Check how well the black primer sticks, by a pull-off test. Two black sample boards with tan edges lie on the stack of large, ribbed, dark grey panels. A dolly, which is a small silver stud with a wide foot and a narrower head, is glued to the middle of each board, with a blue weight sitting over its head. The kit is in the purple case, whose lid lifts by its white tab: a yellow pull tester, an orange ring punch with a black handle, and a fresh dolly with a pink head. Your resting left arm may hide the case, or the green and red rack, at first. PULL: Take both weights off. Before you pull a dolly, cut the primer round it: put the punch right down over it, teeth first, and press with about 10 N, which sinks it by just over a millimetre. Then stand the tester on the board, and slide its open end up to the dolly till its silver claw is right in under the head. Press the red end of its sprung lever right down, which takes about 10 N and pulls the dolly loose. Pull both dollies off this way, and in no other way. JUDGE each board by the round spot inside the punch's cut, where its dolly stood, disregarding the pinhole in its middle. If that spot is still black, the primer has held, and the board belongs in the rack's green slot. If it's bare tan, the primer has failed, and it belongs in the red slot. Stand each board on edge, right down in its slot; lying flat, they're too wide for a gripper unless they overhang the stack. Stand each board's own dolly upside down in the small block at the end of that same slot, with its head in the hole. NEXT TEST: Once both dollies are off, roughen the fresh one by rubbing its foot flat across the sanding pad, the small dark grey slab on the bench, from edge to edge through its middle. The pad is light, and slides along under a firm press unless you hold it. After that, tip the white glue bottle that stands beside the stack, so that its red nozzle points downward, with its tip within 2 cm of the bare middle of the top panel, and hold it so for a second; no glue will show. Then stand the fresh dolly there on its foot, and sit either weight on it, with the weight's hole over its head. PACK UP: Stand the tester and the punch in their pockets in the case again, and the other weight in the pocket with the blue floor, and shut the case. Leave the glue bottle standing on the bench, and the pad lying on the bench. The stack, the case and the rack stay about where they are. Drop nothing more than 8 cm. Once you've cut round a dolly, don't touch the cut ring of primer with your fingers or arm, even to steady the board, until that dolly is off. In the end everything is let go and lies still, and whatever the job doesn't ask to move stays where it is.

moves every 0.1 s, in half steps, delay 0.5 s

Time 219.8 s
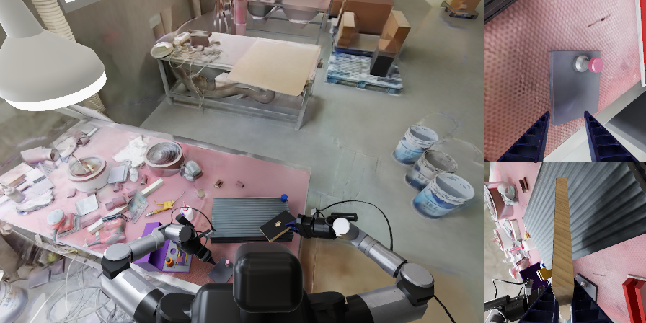C548 R558758368435567535552573456013e631689290 L469796336550586487569452447042e401701304

R477492471476482481490
R475498457476482481490
R473502451476482481490
R472508443476480481490e461514542
R470512440478482481490
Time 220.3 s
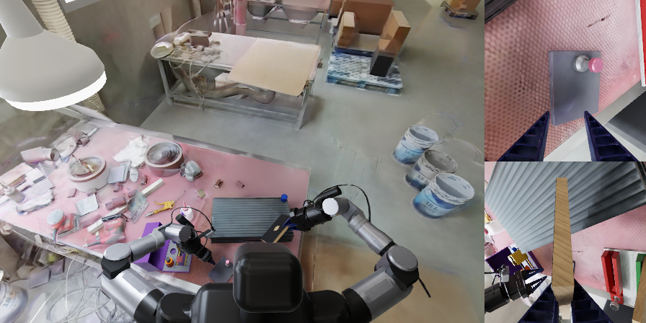C548 R554755363445583507572551453013e623689304 L469796336550586487569452447042e401701304

R478506461487490491490
R478506459485488488490
R476510443478484483490
R478506459485488490490
R484514464487490491490
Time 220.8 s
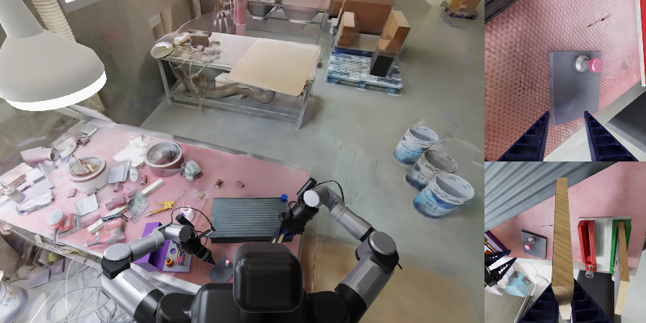C548 R547757349462590478587526457013e614691316 L469796336550586487569452447042e401701304

R479526451483488486490
R477528451485488488490
R487528468493494493490
R494530481496496498490
R496530483
